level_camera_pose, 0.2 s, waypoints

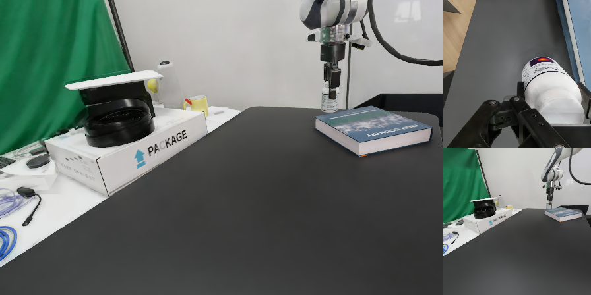R 345 260 930, -1 100 1, -15 1 -99, 57. Camera 354, -5 40 91, 99 13 0
R586565483499600501485501401057

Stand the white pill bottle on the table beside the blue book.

R586567483500600500484500401017
